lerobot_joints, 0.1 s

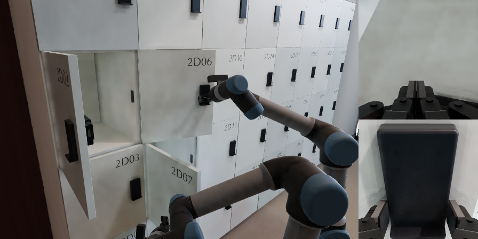R joints -138 -83 61 -114 -143 37, 475 100 627, 86 -30 -41, -33 -95 0, 50. L joints -126 -95 118 -89 -152 26, 286 497 203, 60 -67 -43, 29 -32 90, 1. Camera -333 959 888, 73 -62 -30, -65 -76 0
{"right_j1.pos": -137.7, "right_j2.pos": -83.4, "right_j3.pos": 60.5, "right_j4.pos": -114.2, "right_j5.pos": -143.2, "right_j6.pos": 36.8, "right_grip.pos": 58, "left_j1.pos": -126.1, "left_j2.pos": -95.1, "left_j3.pos": 118.3, "left_j4.pos": -89.5, "left_j5.pos": -152.3, "left_j6.pos": 26.2, "left_grip.pos": 1}

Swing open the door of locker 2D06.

{"right_j1.pos": -135.6, "right_j2.pos": -82.4, "right_j3.pos": 58.4, "right_j4.pos": -107.9, "right_j5.pos": -146.8, "right_j6.pos": 42.9, "right_grip.pos": 46, "left_j1.pos": -126.1, "left_j2.pos": -95.1, "left_j3.pos": 118.3, "left_j4.pos": -89.5, "left_j5.pos": -152.3, "left_j6.pos": 26.2, "left_grip.pos": 0}
